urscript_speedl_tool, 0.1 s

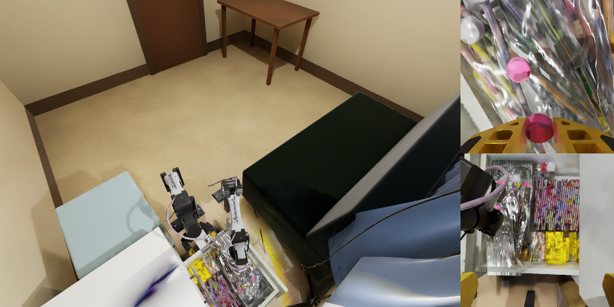R -124 1008 292, 31 88 -37, -77 0 -64, 94. L 47 1319 311, 2 99 -15, -95 -2 -31, 18. Camera 1636, 0 78 63, 100 0 0

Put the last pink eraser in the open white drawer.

speedl(in_tool([0.000, 0.000, 0.000, 0.00, 0.00, 0.00]), a=5) # right
rq_move(0) # right
speedl(in_tool([-0.004, -0.002, 0.030, 0.00, 0.00, 0.00]), a=5) # left
rq_move(242) # left
